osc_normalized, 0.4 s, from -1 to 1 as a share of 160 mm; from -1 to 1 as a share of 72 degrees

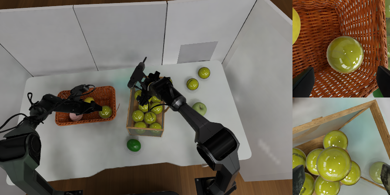R 437 -54 188, 41 23 -88, 81 -53 24, 87. L 392 203 105, 12 -59 -79, -15 -80 58, 80. Camera 28 -35 956, 43 -2 -90, -8 -100 -1

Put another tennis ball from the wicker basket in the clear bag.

[0.212, -0.111, 0.102, 0.019, 0.010, -0.083, -0.80, 0.033, -0.167, -0.213, 0.000, 0.000, 0.000, -0.61]
